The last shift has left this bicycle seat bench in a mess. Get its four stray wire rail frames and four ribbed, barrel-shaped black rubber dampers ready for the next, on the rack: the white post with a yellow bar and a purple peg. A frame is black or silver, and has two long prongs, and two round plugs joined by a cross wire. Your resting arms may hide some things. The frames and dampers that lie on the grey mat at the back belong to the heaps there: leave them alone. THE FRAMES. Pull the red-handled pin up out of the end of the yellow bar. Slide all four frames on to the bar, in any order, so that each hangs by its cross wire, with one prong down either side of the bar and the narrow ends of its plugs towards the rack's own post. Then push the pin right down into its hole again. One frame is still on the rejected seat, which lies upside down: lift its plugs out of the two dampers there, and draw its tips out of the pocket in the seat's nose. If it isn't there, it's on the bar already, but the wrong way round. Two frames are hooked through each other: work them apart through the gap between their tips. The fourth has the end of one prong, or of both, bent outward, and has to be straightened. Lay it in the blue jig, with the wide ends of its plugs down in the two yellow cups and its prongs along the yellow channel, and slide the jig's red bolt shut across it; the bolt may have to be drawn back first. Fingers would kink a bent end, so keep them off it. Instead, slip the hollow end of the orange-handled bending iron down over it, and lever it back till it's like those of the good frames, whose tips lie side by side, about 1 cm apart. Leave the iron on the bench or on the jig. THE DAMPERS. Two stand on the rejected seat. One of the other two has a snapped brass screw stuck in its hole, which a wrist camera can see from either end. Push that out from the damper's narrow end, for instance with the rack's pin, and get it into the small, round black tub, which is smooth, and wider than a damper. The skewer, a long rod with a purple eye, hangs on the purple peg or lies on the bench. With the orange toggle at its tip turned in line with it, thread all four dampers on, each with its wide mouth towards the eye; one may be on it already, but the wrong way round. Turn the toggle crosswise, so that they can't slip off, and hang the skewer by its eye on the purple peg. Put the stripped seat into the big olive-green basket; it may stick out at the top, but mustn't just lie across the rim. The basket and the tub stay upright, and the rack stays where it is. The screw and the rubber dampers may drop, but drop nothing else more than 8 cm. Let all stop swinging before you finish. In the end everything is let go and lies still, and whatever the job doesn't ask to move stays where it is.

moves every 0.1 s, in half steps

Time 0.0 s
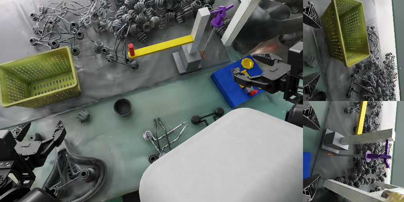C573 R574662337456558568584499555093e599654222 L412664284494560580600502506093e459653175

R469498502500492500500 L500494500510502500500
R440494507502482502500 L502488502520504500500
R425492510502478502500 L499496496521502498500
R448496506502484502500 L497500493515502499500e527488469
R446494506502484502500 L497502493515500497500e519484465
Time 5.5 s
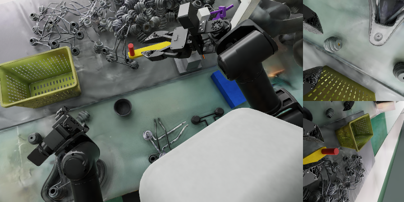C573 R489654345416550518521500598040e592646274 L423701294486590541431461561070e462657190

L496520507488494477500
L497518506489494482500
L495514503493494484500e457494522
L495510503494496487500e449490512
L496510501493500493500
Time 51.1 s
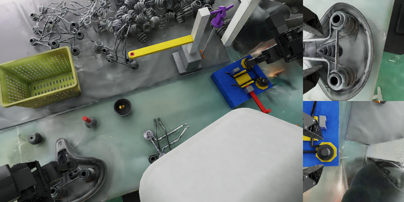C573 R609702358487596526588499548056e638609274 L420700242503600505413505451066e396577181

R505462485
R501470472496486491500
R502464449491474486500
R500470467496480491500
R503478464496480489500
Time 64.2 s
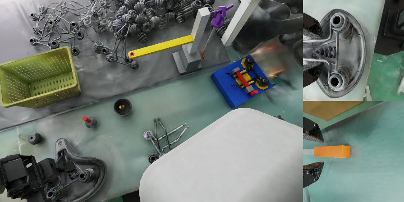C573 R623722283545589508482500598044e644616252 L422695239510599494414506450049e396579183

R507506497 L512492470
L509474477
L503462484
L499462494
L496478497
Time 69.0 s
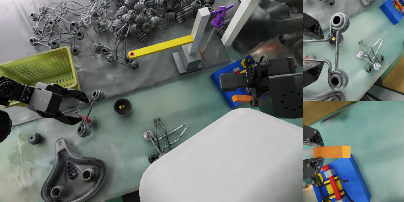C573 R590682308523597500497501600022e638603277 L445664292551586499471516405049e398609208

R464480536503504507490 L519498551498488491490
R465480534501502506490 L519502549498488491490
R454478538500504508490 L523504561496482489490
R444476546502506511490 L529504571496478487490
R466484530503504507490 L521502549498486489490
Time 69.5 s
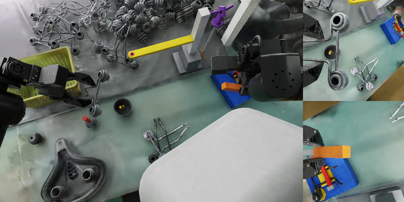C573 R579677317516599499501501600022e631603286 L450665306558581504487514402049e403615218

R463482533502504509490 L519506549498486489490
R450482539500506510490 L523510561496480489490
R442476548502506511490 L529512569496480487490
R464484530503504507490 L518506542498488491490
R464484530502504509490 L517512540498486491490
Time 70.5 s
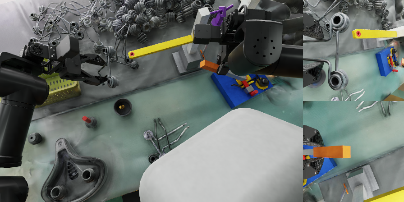C573 R557671334500600500509500600022e618606296 L459674331567572518519507402049e414624233

R440488545502506513490 L525528560497478485490
R464492528500504508490 L517514538498488489490
R473508525501504506490e484498509 L527506528497492493490
R472520529502506509490e482504509 L538504534499492496490
R470514531502506509490 L545504531501494494490
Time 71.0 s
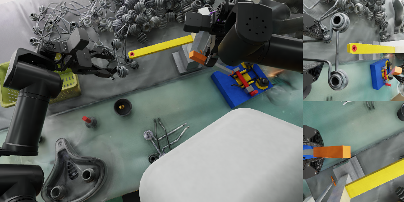C573 R548672342493600502513499599022e611608299 L466678341570568524530503405049e421627239

R477512524501504506490 L536506525499494496490
R480512519501504506490 L527506520499496496490
R490506510 L518500514
R495510507 L505498507
R496514507 L501498504
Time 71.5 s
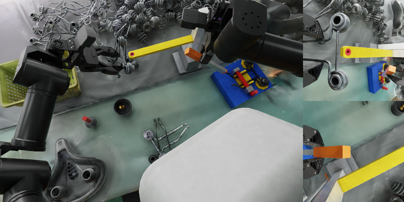C573 R544675346490599503515499599022e608612299 L470679344571566525532501405049e424628242

R499514506 L504498503
R499510506 L504498503
R499508506 L504498503
R497508504500502502490 L504498503
R497510504 L504498503
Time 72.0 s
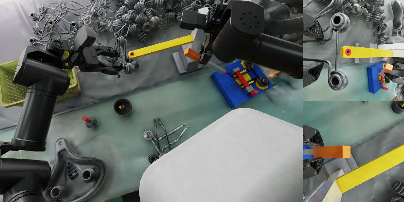C573 R544678347489599503516499599022e607614298 L470679344571566525532502405049e424628242

R497510506e502498500 L504498503
R499504504e504494501
R501496504
R502498502
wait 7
R506500499
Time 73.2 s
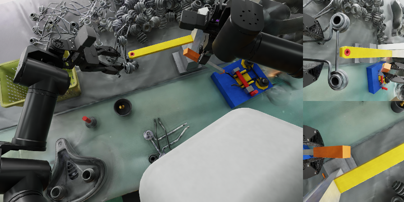C573 R544679347489599502516499599022e607614298 L470679344571566525532502405049e424628242

R511500498502498500490
R509500496
R507500495
R507500497500498502490
R507500497
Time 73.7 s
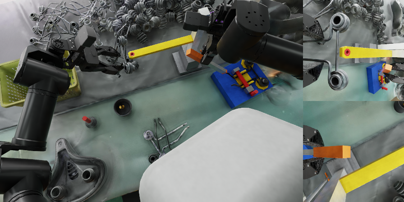C573 R547679347489599503515499599022e610614297 L470679344571566525532502405049e424628242

R507504497
R505506495
R507506495
R505504497
R505504497
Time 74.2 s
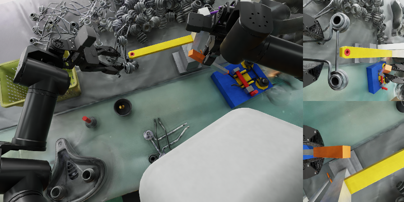C573 R549680347488599503515499599022e612614296 L470679344571566525532502405049e424628242

R505506497
R507506495
R505504497
R505504497
R505506497
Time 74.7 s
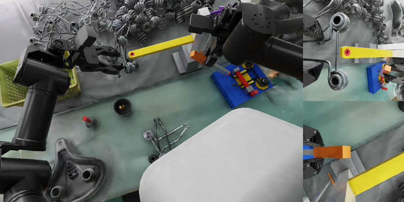C573 R551682347488599503515499599022e613615294 L470679344571566525532502405049e424628242

R507506495
R505504497
R505504497
R505506497
R507506495
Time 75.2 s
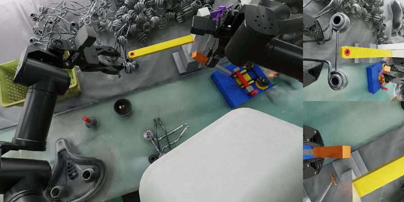C573 R553683346488599503515499599022e615615293 L470679344571566525532502405049e424628242

R505504497
R505504497
R505506497
R507506495
R505504497
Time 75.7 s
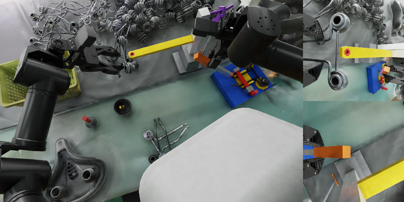C573 R555685346488599503515499599022e616616292 L470679344571566525532502405049e424628242

R505504497
R505506497
R507506495e504514489
R505504497e502512490
R501506496
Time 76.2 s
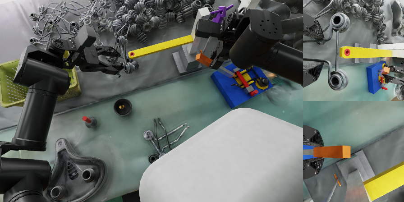C573 R557686346489599503515499599022e618617290 L470679344571566525532502405049e424628242

R503506496
R505508495
R505504497
hold
hold
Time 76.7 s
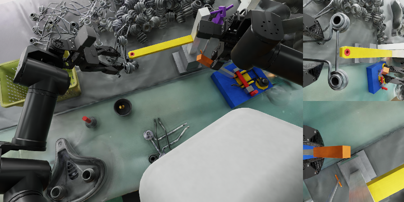C573 R558687345488599503515499599022e619618289 L470679344571566525532502405049e424628242

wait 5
R500502490500490500490
R498502479500482500490
R501500486500488500490
R500500488500490500490
R501500486500488498490
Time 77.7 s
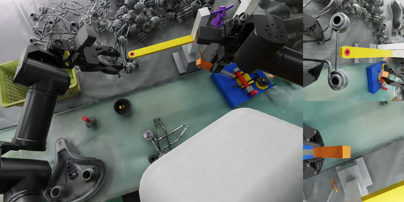C573 R557687342488599502504499600022e621617288 L470679344571566525532502405049e424628242

R503502486500488498490
R502502490500492500490
R502502492500494500490
R502502490500492500490
R502502488498490498490
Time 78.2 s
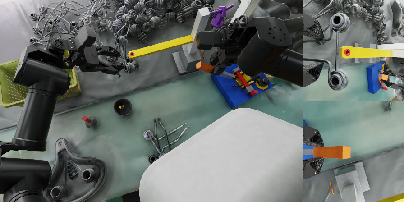C573 R557687339488599501496499600022e623616286 L470679344571566525532502405049e424628242

R503502486498490498490
R504502491500494500490
R503500494
R503502496
hold
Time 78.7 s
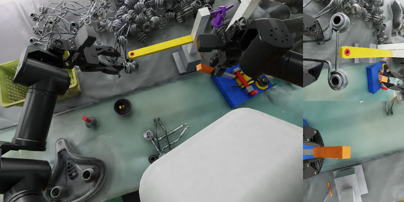C573 R557687338487599501492498600022e625615286 L470679344571566525532502405049e424628242

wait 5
R505502487498490498490
R507502477498480498490
R507502473500478498490
R509502473500478500490
R509502473498478500490
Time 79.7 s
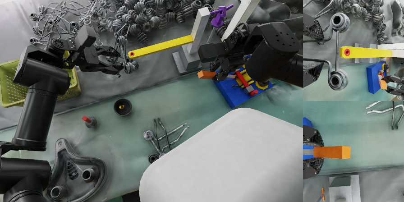C573 R558687332488599498474499597022e629613283 L470679344571566525532502405049e424628242

R511502476498478498490
R513502476500478498490
R513502476500478500490
R515502476500480500490
R517502477500480498490
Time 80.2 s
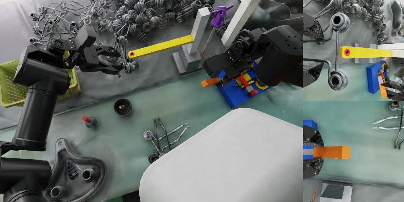C573 R560687326489599496455499589022e634608280 L470679344571566525532502405049e424628242

R517502477500478498490
R517502477498478498490
R518502479498480498490
R520502480500480498490
R520502480500480500490
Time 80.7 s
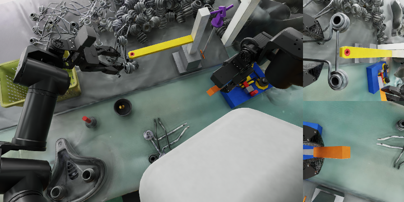C573 R564687320490599494438499578022e638604277 L470679344571566525532502405049e424628242

R520500481498480498490
R519502485498482498490
R519502487500484498490
R516502489500486500490
R516502489500486500490
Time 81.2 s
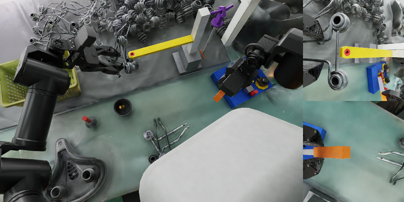C573 R567687316492599492426499567022e641600275 L470679344571566525532502405049e424628242

R511502494500494498490
R506502499
R494502511500512498490
R484502519500524500490
R473488501500516500490
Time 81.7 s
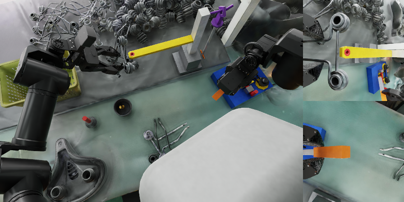C573 R567687318492599493432500573022e640601275 L470679344571566525532502405049e424628242

R465474479
R461468470
R463468472
R469478480
R478488488
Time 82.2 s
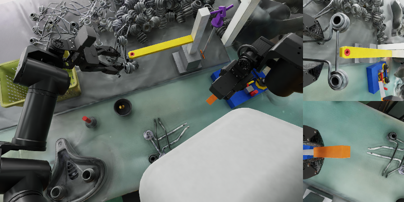C573 R559681312492599493432500574022e638603277 L470679344571566525532502405049e424628242

R483492493
R485494493
R487496493
R489496494
R487494495
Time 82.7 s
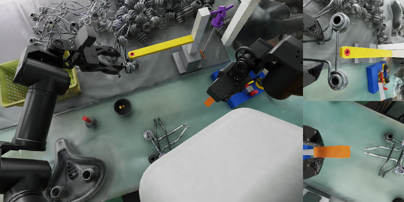C573 R557680309492599493432500574022e638604277 L470679344571566525532502405049e424628242

R487494495
R490496498
R494498501
R496500501
R496500501
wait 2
R505476485502500498490 L510498502502498500490
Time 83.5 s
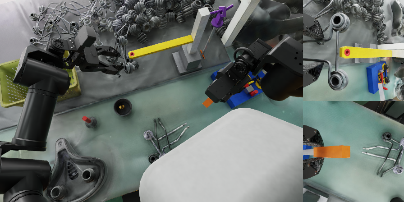C573 R556678308492599493432500574022e637604278 L470679344571566526532502405049e424628242

R512452468503502494490 L522496502504498499490
R514454472503502494490 L523498498
R524482470507502493490 L524502503
R545502460508504489490 L527500507
R552512443505502487490 L531500506
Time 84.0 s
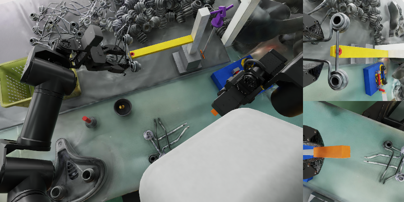C573 R563673299499600499435500576022e641599274 L476678346571565527533503406049e426629242

R534508464504500491490 L518500503
R536514464504500491490 L529502508
R550520463507502487490 L544502513
R557526450505502485490 L558502513
R535518466502502490490 L535500507
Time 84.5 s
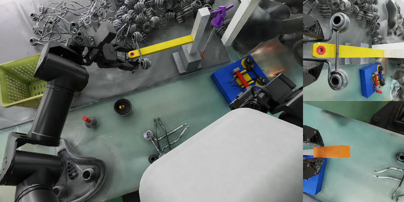C573 R574676291509599505436502577022e645596269 L486678348571565527533503406049e430630246

R537524468502500492490 L539500510
R550530473509500487490 L550502516
R563538459505502485490 L570500518
R537528467500500492490 L541502510
R539528477502498490490 L539502510
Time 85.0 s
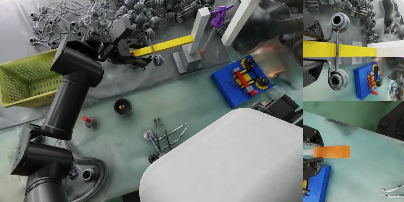C573 R584683286517598512436502577022e647595265 L497678352571565527533503406049e436630250

R550538485509498487490 L550504516
R564550474507498483490 L570500518
R541532479504498489490 L541500510
R535536487504498491490 L537502511
R543548498510494490490 L548506517
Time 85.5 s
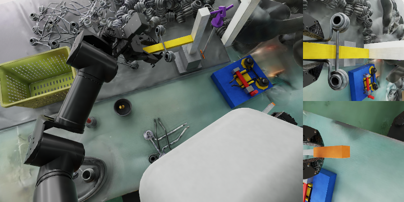C573 R594692284526594521434501575022e647598262 L509678356571565528533503406049e443629255

R554558492509494487490 L570500516
R549560501509492487490 L547504511
R542562514511490488490 L519510506
R541562520511488488490 L506516503e496488507
R527536509505494493490 L506510501e491488506
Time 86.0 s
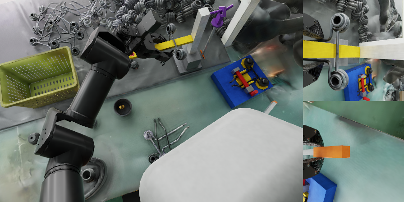C573 R604706287532589532428501569022e646604260 L518679358571564527533503406049e449628259

R515540505501496496490 L498506498
R511560508503496496490 L496504499
R517572507503496494490
R512558502 L500502498500502500520
R508542500 L500500498500502500520e489490504
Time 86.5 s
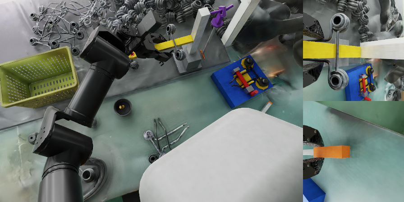C573 R606720289533588535426501567022e644611260 L518679358572564527533503406054e448627259

R504522499 L500502498500500502517e489490504
R505508497 L492508498501500504508
R502502498500500500523 L478490489
R502502498500500500523 L459472482
R505502497500500498520 L447462479
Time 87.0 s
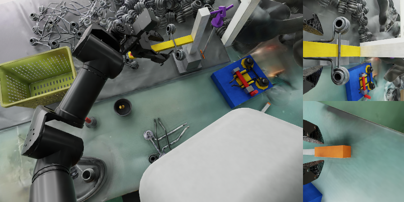C573 R606721289533588536426500567039e644612260 L513675357571565527532504405067e442625258

R505502497500500498508 L449460480
R499472494498502500500 L470478488
R493442495498504500500 L488496498
R488428498500506500500 L501504496
R492456500 L501504496
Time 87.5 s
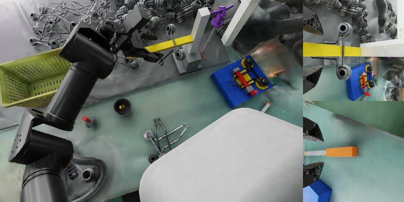C573 R605711288534588534428501569044e645608260 L508671355571565528532505406067e437624256

R497470528500514502500 L500504498
R502466553499526504500 L498504498e493492503
R497466558503522505500 L498504498e493490503
R499468559501520506500 L494508499
R500468561496524507500 L496508497
